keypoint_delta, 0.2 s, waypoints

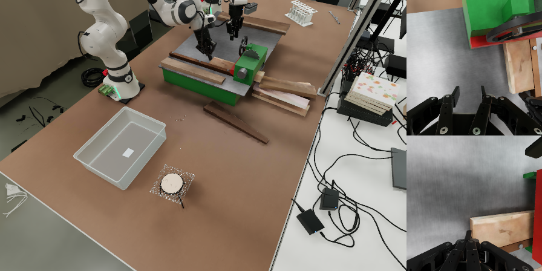R 31 736 1091, 32 93 -18, 81 -37 -45, 0. L 166 672 1191, 1 98 -17, -61 -13 -78, 45. Camera 868, -1 80 60, 100 1 0

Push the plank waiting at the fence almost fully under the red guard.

R539507485486504507494503503 L560495561521508541479495471
